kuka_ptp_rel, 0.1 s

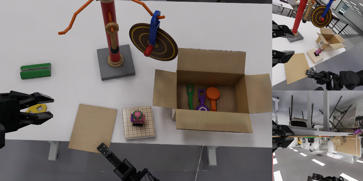R joints -18 -9 88 -59 56 19 -41, 298 154 2, 63 78 0, -1 0 100, 5. L joints -8 91 -43 -103 6 -36 -14, 354 287 212, 40 -74 -55, -76 7 -65, 36. Camera 137 33 861, 40 4 -91, 9 -100 0

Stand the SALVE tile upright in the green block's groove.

R: PTP_REL {A1 -0.02, A2 -0.18, A3 0.00, A4 -0.35, A5 0.03, A6 0.07, A7 0.04}
R: GRIP(0.0)
L: GRIP(34.7)
